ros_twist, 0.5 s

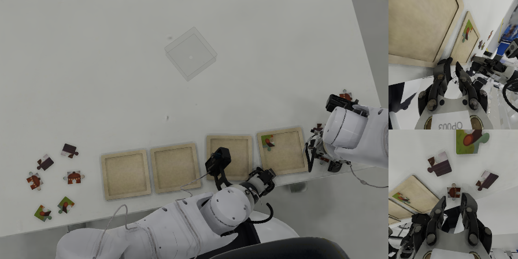R 349 -295 15, 1 2 -100, -52 -85 -2, 35. L 330 -157 17, 38 -60 -70, 38 -59 71, 6. Camera 131 59 1392, 24 -4 -97, -18 -98 0

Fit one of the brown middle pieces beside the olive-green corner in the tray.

right_twist: {linear: {x: 0.000, y: 0.000, z: -0.008}, angular: {x: 0.00, y: 0.00, z: 0.00}}
right_gripper: {position: 0.032}
left_twist: {linear: {x: 0.000, y: 0.000, z: 0.000}, angular: {x: 0.00, y: 0.00, z: 0.00}}
left_gripper: {position: 0.008}
